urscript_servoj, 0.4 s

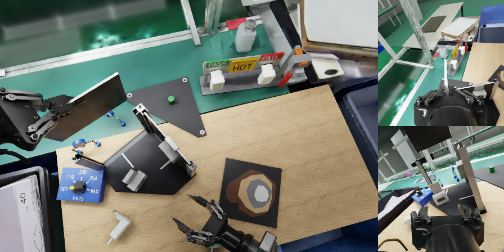R joints -39 45 -23 127 67 -28 2, 340 131 95, 29 91 -30, 83 -39 -39, 73. L joints 49 61 -8 -105 -110 7 44, 478 337 381, 66 -37 -65, -63 -75 -21, 5. Camera 363 114 768, 28 7 -96, 23 -97 0
servoj([-0.6810, 0.7821, -0.3996, 2.2206, 1.1715, -0.4829, 0.0281]) # right
rq_move(43) # right
servoj([0.8541, 1.0589, -0.1373, -1.8357, -1.9179, 0.1247, 0.7747]) # left
rq_move(240) # left

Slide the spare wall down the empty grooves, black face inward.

servoj([-0.4527, 0.9773, -0.6254, 2.1213, 0.9586, -0.5895, 0.1251]) # right
rq_move(40) # right
servoj([0.8702, 0.9973, -0.1312, -1.7609, -2.0271, 0.2642, 0.8579]) # left
rq_move(255) # left
